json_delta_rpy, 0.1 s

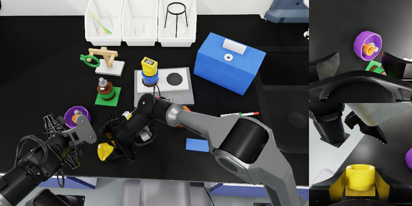R 172 191 58, -38 67 -63, 87 49 0, 52. L 205 306 98, 56 22 -80, 69 42 60, 78. Camera -9 4 697, 48 6 -87, 4 -100 -4

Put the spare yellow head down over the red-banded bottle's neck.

{"right": {"position": {"x": 0.2, "y": -0.2, "z": 0.3}, "grip": 0.13}, "left": {"grip": 0.92}}
